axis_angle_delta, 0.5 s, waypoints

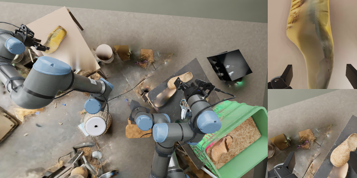R 373 -256 443, 51 2 -86, 2 -100 -1, 88. L 292 698 70, 17 -33 -93, -33 -91 27, 87. Camera 270 107 1090, -6 -16 -99, 35 -93 13

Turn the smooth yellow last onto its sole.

left position: 0.3 -0.4 -1.0; rotation: -0.11 0.99 0.00 0.6
